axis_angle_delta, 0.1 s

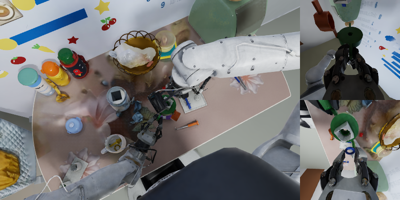R 337 -217 241, 1 5 -100, 100 -1 1, 29. L 294 -115 191, 43 -89 15, 90 44 6, 8. Camera 213 -20 914, 22 -14 -97, -54 -84 0

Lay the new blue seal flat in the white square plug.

right position: -0.2 0.9 0.0; rotation: 0.09 0.05 0.99 0.8; gripper: 2.5
left position: 0.5 -1.3 -0.5; rotation: -0.96 -0.12 0.23 2.2; gripper: 0.0
